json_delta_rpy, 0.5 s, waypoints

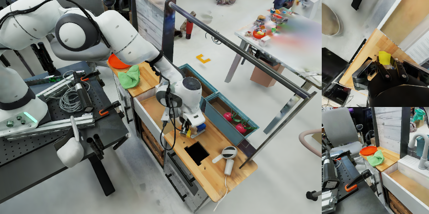R 606 -360 54, 1 -4 -100, 74 68 -2, 41. Camera 245 -728 927, 30 52 -80, 87 -50 1

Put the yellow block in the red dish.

{"arm": {"position": {"x": -10.8, "y": 1.7, "z": 22.2}, "rotation": {"roll": -0.7, "pitch": 1.3, "yaw": 0.9}, "grip": 0.01}}
